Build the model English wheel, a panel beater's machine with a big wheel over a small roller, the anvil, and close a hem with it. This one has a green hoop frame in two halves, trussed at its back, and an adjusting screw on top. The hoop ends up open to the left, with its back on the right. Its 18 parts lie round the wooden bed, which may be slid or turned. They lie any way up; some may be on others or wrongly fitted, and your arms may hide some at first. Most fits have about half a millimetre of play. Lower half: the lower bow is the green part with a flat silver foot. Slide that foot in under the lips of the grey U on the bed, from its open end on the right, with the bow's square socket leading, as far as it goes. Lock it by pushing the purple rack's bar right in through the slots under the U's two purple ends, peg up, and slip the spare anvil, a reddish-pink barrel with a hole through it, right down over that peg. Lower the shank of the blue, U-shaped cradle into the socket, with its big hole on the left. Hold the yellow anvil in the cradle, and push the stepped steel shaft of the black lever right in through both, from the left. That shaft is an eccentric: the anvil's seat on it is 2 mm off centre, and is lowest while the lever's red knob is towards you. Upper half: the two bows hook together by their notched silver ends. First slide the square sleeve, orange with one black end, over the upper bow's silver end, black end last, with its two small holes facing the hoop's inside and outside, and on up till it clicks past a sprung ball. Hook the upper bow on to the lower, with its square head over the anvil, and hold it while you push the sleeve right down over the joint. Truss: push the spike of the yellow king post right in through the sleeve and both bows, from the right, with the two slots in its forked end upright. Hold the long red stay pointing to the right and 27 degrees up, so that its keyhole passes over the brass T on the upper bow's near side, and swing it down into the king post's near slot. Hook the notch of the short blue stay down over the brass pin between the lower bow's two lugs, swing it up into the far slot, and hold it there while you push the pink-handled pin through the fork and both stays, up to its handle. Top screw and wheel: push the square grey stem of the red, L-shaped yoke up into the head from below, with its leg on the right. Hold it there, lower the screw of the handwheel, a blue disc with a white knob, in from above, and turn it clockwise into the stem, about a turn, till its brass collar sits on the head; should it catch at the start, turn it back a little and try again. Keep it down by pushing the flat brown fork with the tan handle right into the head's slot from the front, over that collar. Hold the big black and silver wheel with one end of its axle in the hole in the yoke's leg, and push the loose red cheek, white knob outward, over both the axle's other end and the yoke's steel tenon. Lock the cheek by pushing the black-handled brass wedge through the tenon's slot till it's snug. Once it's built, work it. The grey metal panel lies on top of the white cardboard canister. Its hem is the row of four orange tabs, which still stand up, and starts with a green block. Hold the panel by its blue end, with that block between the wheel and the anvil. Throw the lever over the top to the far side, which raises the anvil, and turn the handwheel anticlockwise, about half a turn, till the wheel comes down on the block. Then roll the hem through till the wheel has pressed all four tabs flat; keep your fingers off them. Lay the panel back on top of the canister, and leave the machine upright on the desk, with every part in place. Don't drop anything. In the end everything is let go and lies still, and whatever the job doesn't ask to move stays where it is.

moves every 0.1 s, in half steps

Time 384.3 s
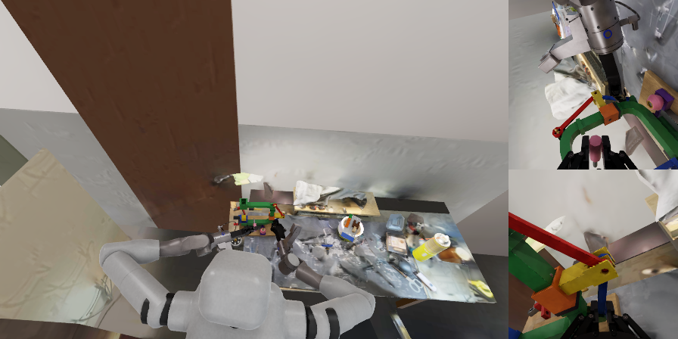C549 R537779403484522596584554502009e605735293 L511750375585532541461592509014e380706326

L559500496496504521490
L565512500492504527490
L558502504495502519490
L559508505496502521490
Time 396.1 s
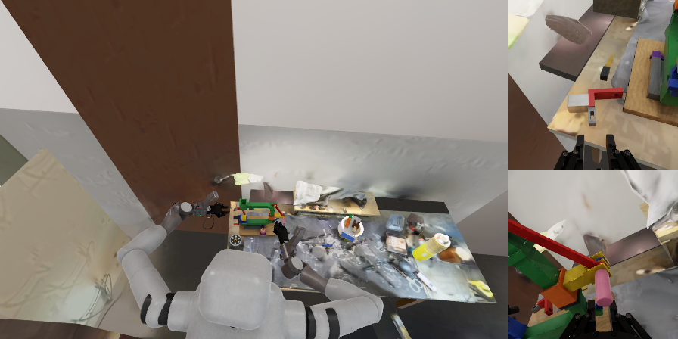C549 R540775397484522596584554502016e609731290 L470787422581550531534503406026e390719332

L509514507
L509512507497496499500
L510512504497496497500
L507510501
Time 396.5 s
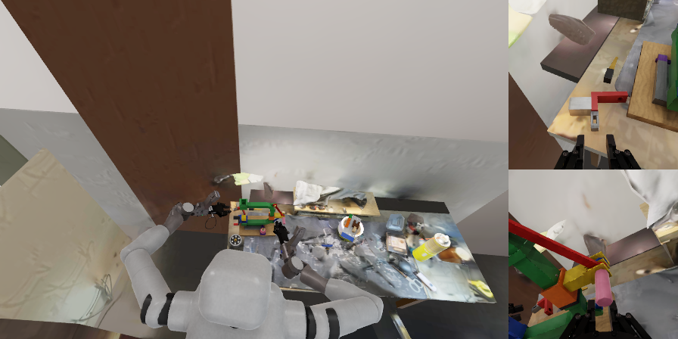C549 R540775397484522596584554502016e609731290 L472788424581550532536501407026e392720333

L503508501
L502506499
L501504497
L501504497
L501504497
L501504497
L501504497
L501504497
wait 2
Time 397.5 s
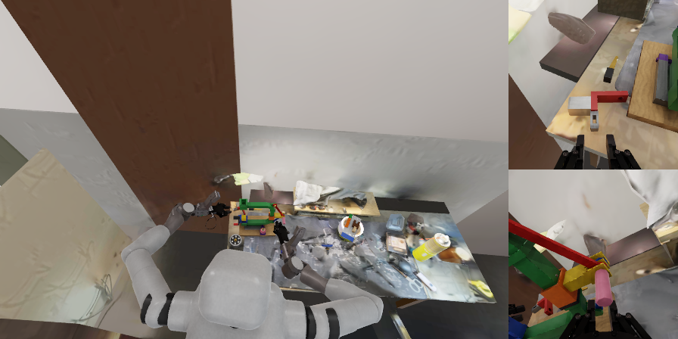C549 R540775397484522596584554502016e609731290 L472789424581550532536500407026e393721333

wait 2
L508506503
L518510506498500501500
L523514508
L521514508
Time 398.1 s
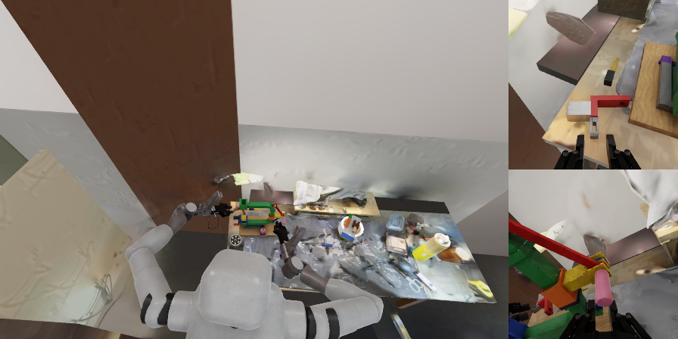C549 R540775397484522596584554502016e609731290 L475791425581550531536500407026e395722334

L519514509
L521516508
L512512503500500500494
L504506500500500500494
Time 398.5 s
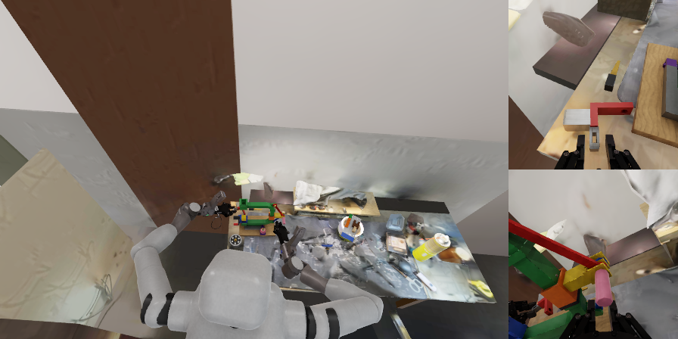C549 R540775397484522596584554502016e609731290 L479793426581550531536500407023e399723336

L498504501499500503488
L501504502498500501490
L501502502500500500482
L501500502500500500486
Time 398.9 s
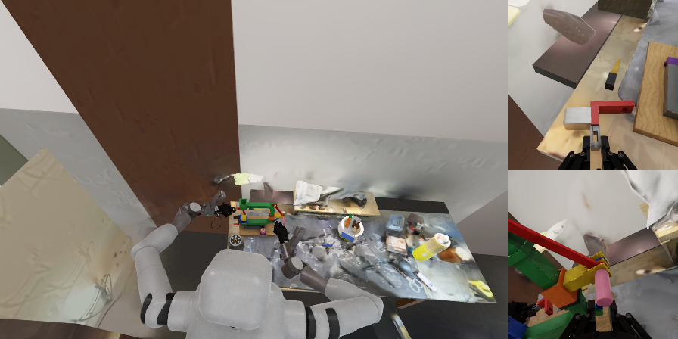C549 R540775397484522596584554502016e609731290 L479793426581550531536499407012e399723336

L500500500500500500489
L500500500500500500489
L500500500500500500489
L500496500
L500492500
L500474500
L499458503
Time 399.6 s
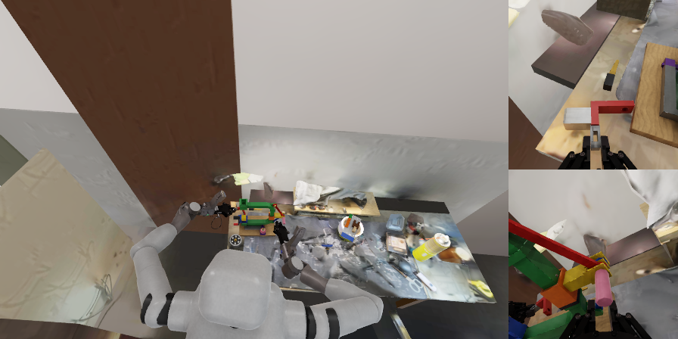C549 R540775397484522596584554502016e609731290 L479791426581551530536498407012e398722336

L500448504
L500448504
L502448504
L502448504
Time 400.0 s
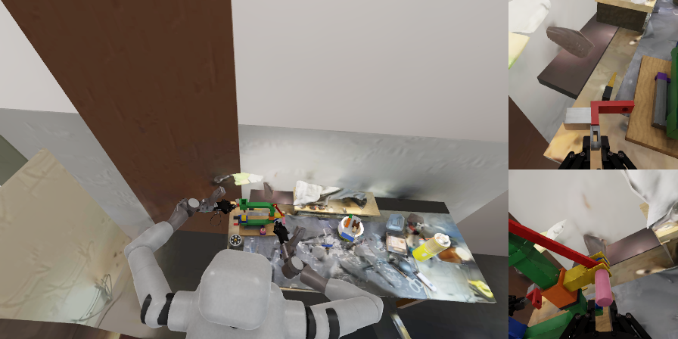C549 R540775397484522596584554502016e609731290 L479783426581551530536498407012e394719335

L502448504
L500448504
L500464504
L500482504
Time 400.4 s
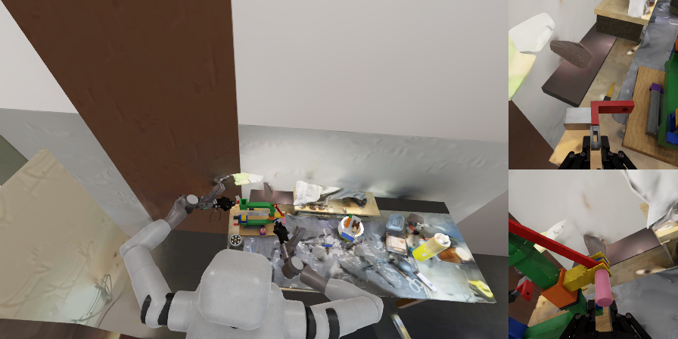C549 R540775397484522596584554502016e609731290 L479776426581550531536499407012e392716335

L499494503
L499496503
L499496503
L499496503
L499496503
L499496503
L499496503
L499496503
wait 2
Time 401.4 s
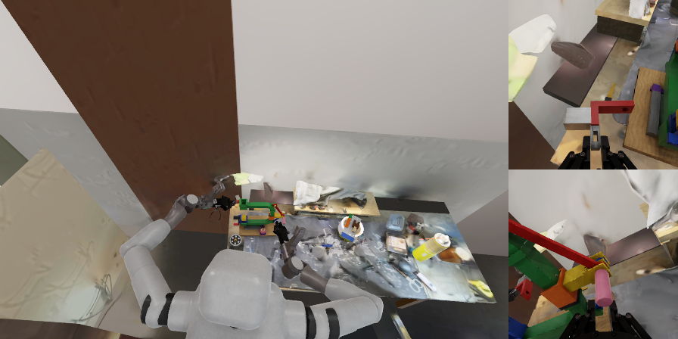C549 R540775397484522596584554502016e609731289 L479775426581550531536499407012e392716335

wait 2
R482510468502496506500e498506486
R446522408506488515500e498516460
R436532386503486516500e499518451
R466528430498492510500e498510470
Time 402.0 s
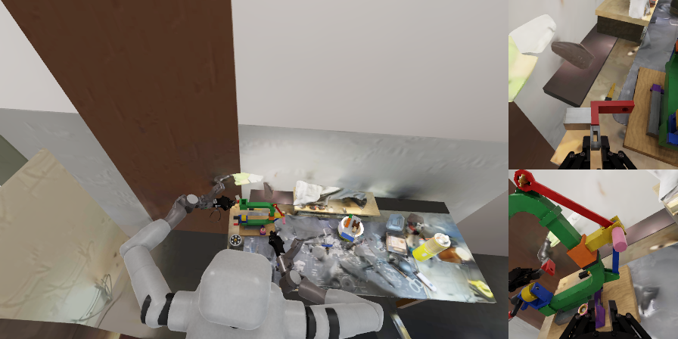C549 R531778383476517596579560509016e608733284 L479775426581550531536499407012e392716335

R493510479
hold
hold
hold
R494506501500496500500e500500500
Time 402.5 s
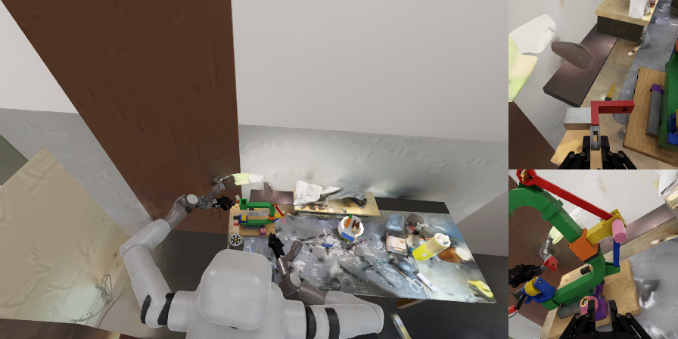C549 R531779382475516595579561510016e608733283 L479775426581550531536499407012e392716335

R475516502498486501500e498504501
R458528503497476503500e494508502
R448530500497470508500e491510504
R450532495498470510500e491510504
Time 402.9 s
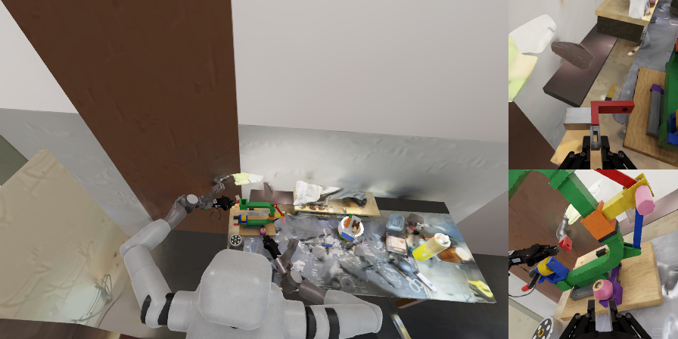C549 R521783381456516589573565524016e607735283 L479775426581550531536499407012e392716335

R459524496498474512500e491510504
R477516497497484508500e494506502
R494506501e498502501
hold
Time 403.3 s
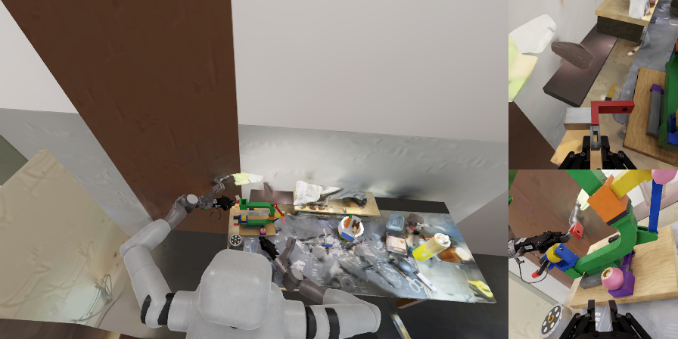C549 R517786380447515584567568530016e606736284 L479775426581550531536499407012e392716335

hold
hold
hold
R500500504500500500484
R499500509500500500484
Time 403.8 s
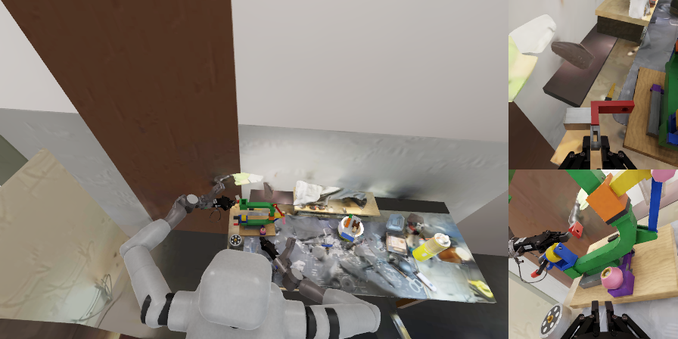C549 R516786381447515583567568530004e606736284 L479775426581550531536499407012e392716335

R500498511500500500493
R500496511
R500496511
R498498512
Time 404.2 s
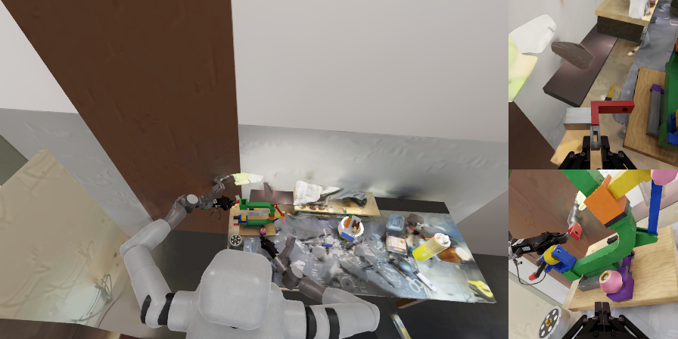C549 R516786382447516583567568530000e606736285 L479775426581550531536499407012e392716335

R499498513
R499498509
R501496508
R502496510
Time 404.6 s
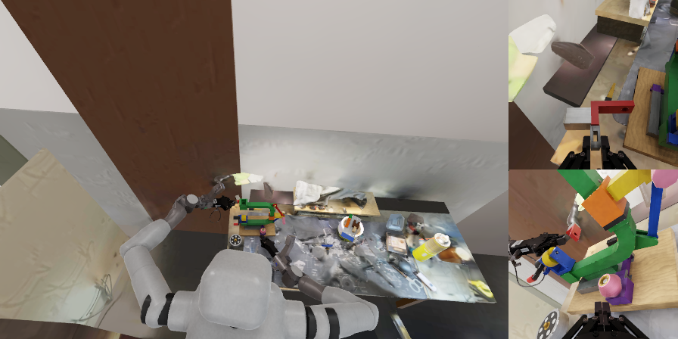C549 R516786384447516583567568530000e605737285 L479775426581550531536499407012e392716335

R502496510
R501498506
R500498504
R500498504
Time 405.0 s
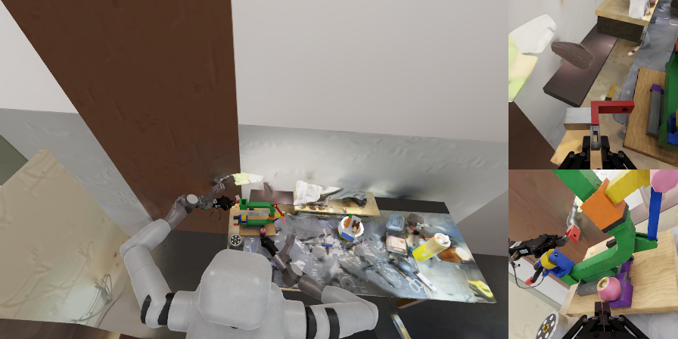C549 R516786385447516583567568530000e605737286 L479775426581550531536499407012e392716335

R500496504
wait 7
R501500491
R499500483503502501500
R500496474
